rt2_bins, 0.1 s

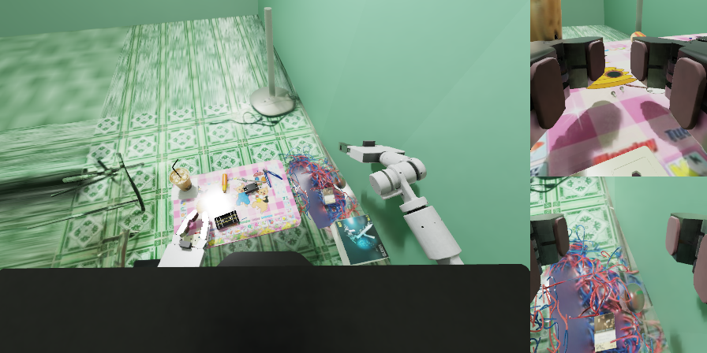R 715 -427 148, 73 0 -68, -2 -100 -1, 101. L 415 285 47, 98 -17 -11, -17 -98 -2, 35. Base. Camera 64 -1 966, 51 0 -86, -1 -100 0

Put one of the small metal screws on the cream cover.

0 128 128 128 128 128 128 0 127 128 126 128 129 128 167 128 128 128
